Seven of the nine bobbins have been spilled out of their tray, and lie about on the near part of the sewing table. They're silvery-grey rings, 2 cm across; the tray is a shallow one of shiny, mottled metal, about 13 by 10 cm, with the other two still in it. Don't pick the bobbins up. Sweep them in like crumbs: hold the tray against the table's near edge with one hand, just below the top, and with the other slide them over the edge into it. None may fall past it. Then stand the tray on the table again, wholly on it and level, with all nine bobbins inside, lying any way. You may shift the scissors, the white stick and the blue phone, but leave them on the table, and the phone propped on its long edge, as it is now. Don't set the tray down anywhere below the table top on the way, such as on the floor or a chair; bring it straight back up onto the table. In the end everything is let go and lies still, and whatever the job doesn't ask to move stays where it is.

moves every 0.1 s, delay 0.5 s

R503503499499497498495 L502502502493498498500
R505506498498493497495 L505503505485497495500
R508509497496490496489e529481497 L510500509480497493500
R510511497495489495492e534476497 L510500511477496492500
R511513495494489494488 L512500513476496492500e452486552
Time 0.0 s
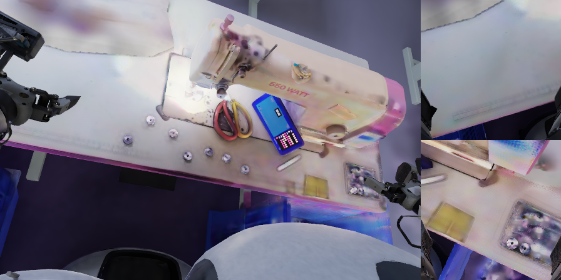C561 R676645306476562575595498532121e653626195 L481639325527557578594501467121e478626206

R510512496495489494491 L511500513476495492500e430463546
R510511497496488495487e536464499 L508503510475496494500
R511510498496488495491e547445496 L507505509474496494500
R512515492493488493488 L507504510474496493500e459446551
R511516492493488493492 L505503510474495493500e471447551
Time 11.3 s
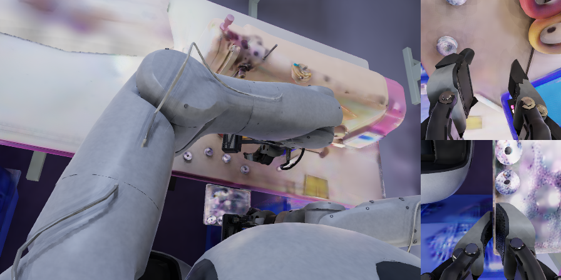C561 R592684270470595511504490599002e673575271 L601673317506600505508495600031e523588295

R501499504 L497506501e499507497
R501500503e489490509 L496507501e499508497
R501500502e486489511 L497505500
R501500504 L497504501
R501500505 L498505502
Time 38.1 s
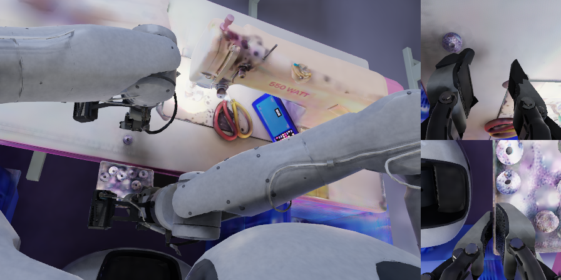C561 R529684278471595510503490599002e599566290 L525671326505600505494495600031e457581285

L496519497
L497514497
L499510496
L500505490
L500503484
L499502476
L499502471
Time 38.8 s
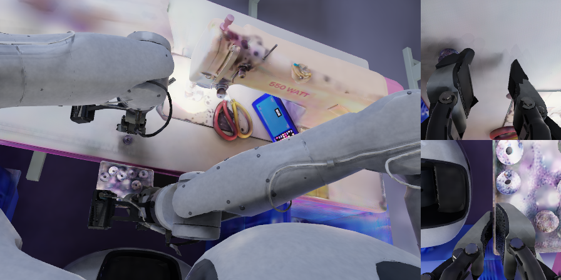C561 R529684278471595510503490599002e599566290 L524678326506600504499496600031e457583285

L500503468
L500503468e491508487
L499503472500501501517e492509488
L500502476500500500517
L501502482501500500531
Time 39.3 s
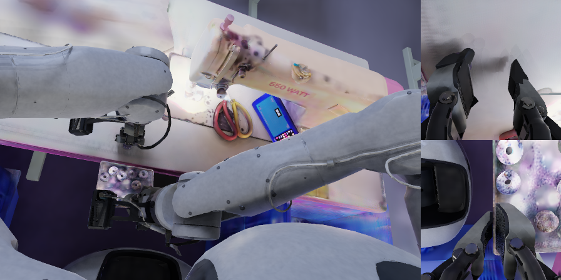C561 R529684278471595510503490599002e599566290 L524678319506600505499495600031e455584283

L500502484501500501523
L499499489500501501522
L499496495500501500511
L495487509500500500506
L492479518
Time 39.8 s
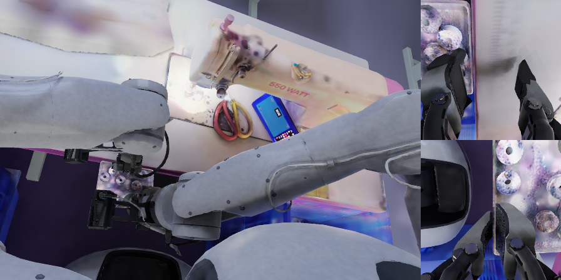C561 R529684278471595510503490599002e599566290 L524679306506600505499495600050e451585278

L480474530502500500506
L470473534502501501506
L460477534503501501513
L456481532503501500510
L451484531503501501516
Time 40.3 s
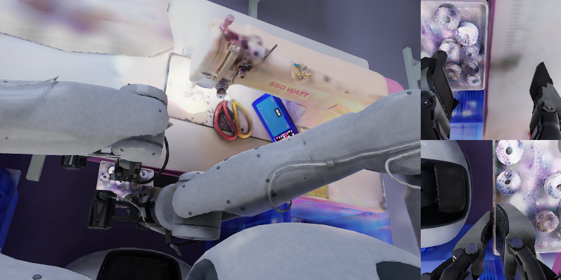C561 R529684278471595510503490599002e599566290 L523676304505600504500496600075e449584277

L451483532504501501511
L451483531503501501517
L450483531503501501511
L453484531504501501515
L456486528503501501510
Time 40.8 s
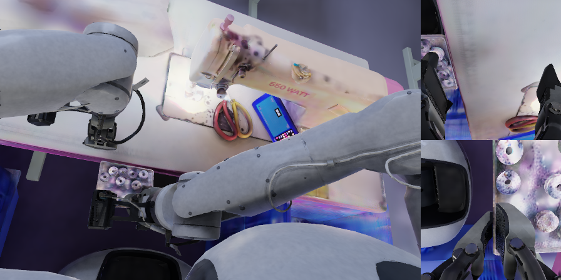C561 R529684278471595510503490599002e599566290 L507665319506600506504494600090e442575271

L467489521502501501510
L476492515502500501505
L488497507
L494499503
L498500501
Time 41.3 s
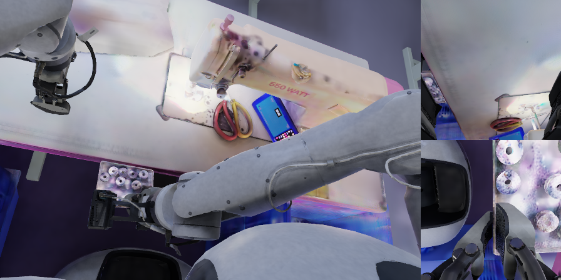C561 R529684278471595510503490599002e599566290 L485657334507599509508490599113e437570264

L498500501
L498500501
L498500501
hold
hold
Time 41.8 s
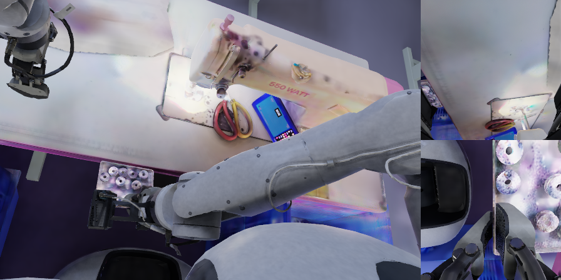C561 R529684278471595510503490599002e599566290 L477654338507599511508488599120e436569263

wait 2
R499492499498500500499
R499484497495500500499
R499477503493500500499
R500475508493500501499
R499484526497500501499
R499494538
R499498546
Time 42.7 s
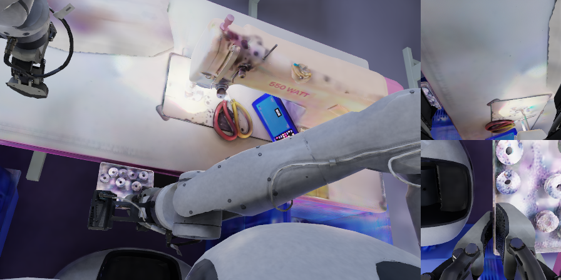C561 R529682276471595508503493600002e600565290 L477654339506599511508488599120e436569263

R500500546
R500500546
R500500544
R501503536
R501506529
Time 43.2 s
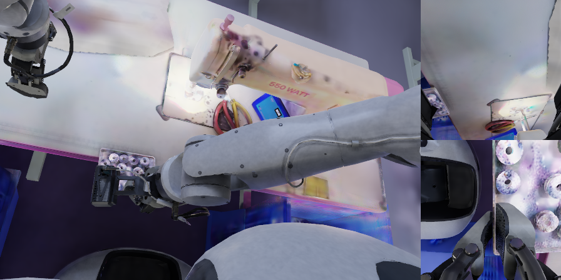C561 R529675285470595499501501600002e605561291 L477654339506599511508488599120e436569263

R501511514
R500513505
R500509499
R500503500
hold
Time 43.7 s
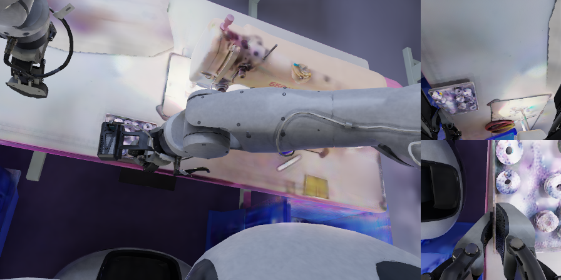C561 R529675305470595500502500600002e606563291 L477654339506599511508488599120e436569263

hold
R501501500500500500514
R501500500500500500509
R501500500500500500514
R500499500500500500508
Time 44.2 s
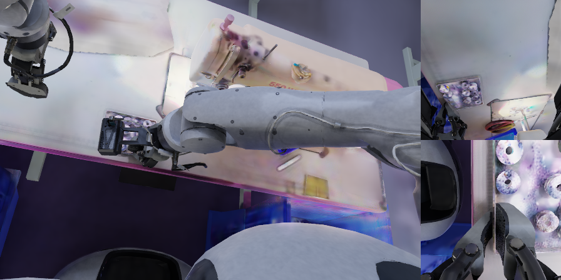C561 R529678307470595501502500600002e605566291 L477654339506599511508488599120e436569263

R500497500500501500506
R500495500
R500487500
R500479500
R500474496500500503523
R500473492500500505523
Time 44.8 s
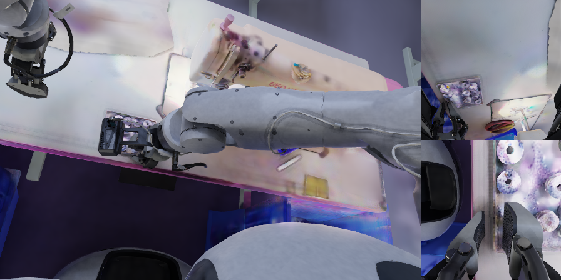C561 R529679307470595501503500600017e605565291 L477654339506599511508488599120e436569263

R501474488500500505537
R501475488500500505525
R501475487500500505537
R501475488500500506526
R501475488500500506537
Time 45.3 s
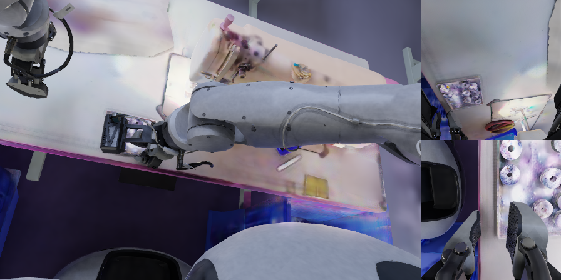C561 R529671306468595501503500600031e608560292 L477654339506599511508488599120e436569263

R502475488500500506525
R501478490500500505529
R501482492500500504517
R500489496501500502510
R499495498
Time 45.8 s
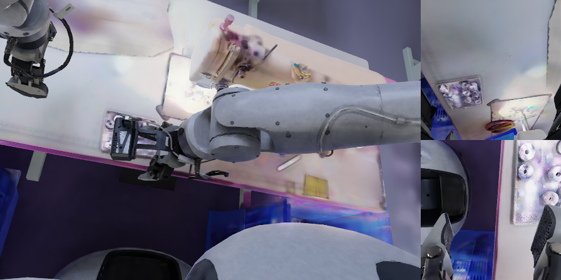C561 R530658299459591501503501600092e616551291 L477654339506599511508488599120e436569263

R499498500
hold
hold
R499499500
R499499499
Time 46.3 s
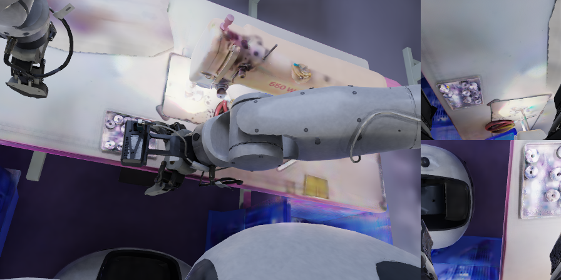C561 R531652295455589501503500600120e621547290 L477654339506599511508488599120e436569263

hold
hold
hold
hold
hold
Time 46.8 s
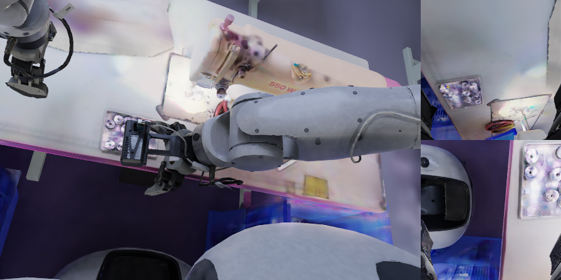C561 R531652295454589501503500600120e621547290 L477654339506599511508488599120e436569263

hold
hold
hold
hold
hold
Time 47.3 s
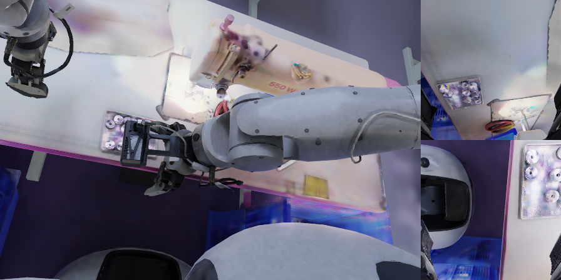C561 R530651295454589501502500600120e621547290 L477654339506599511508488599120e436569263

hold
hold
hold
hold
hold
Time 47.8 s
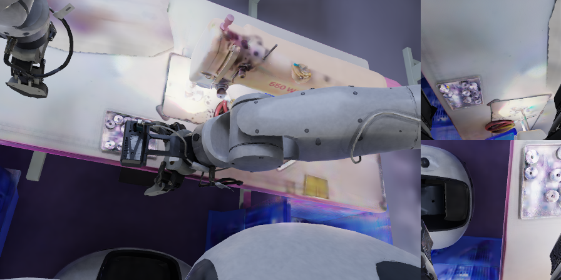C561 R530651295454589501502500600120e621547290 L477654339506599511508488599120e436569263

done
